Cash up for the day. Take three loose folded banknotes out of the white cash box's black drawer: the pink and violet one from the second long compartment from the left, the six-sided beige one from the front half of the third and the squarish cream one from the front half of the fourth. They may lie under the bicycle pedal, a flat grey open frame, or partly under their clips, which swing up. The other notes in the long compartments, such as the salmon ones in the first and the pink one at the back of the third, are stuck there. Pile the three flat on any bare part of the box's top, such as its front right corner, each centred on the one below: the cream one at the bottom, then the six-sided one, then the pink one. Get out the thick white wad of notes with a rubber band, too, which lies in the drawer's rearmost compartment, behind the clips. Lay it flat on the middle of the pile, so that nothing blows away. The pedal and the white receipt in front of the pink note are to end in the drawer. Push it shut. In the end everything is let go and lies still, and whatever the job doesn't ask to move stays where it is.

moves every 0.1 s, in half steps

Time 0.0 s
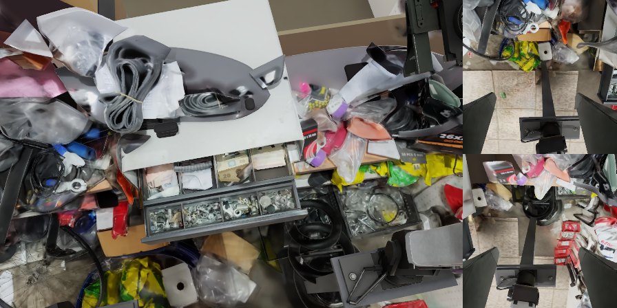C568 R571621332493590543598499518087 L398618300492586550599499516087

L521514488503514506460
L541528476505528511460
L556534466508538517469
L558530464512544519490
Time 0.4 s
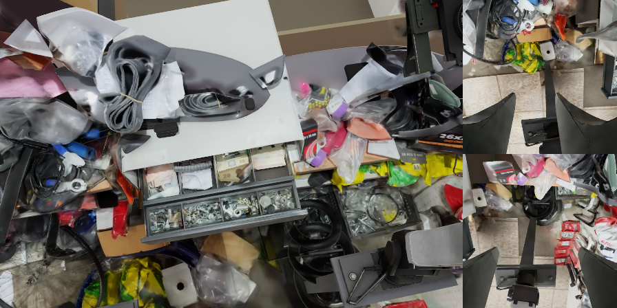C568 R571621332493590543598499518087 L405623296496585552600503503041

L556532464512546521495
L556536466510546521500
L556538468510544523500
L552538467510544523500
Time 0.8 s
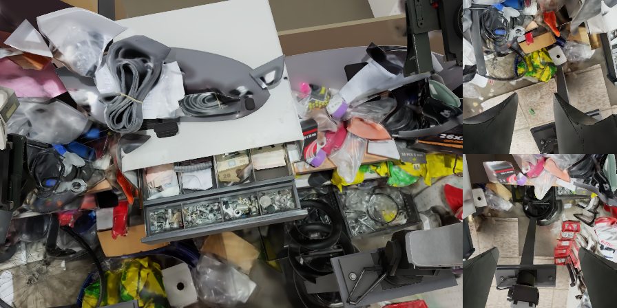C568 R571621332493590543598499518087 L416630290503582557597512478038

L550538467510542523500
L550538469510542523500
L550538469510540521500
L548538469512538521500
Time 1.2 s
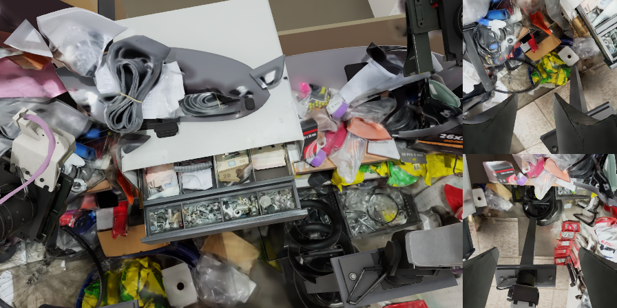C568 R571621332493590543598499518087 L427638283510580559586522455038

L545538471512538521500
L545538473512538523500
L545536473512536521500
L545538475514534522500
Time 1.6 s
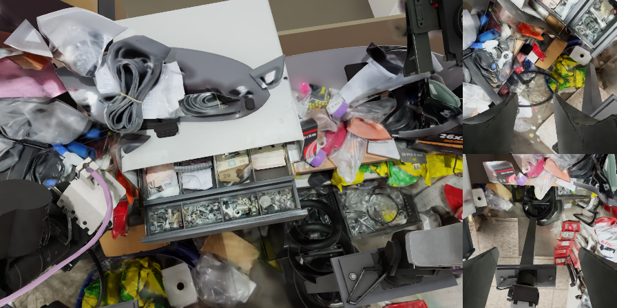C568 R571621332493590543598499518087 L437645277519578559568533435038

L545538475514530520500
L545536475514528518500
L545536477514528518500
L545534477516528516500
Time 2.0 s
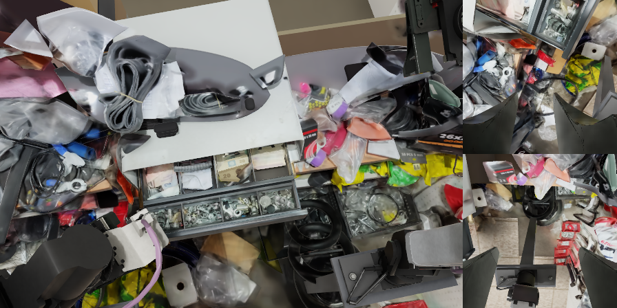C568 R571621332493590543598499518087 L446652270525578557546542422038

L547534477517528514500
L548536479517528514500
L548540485514526516500
L543542488512524515500
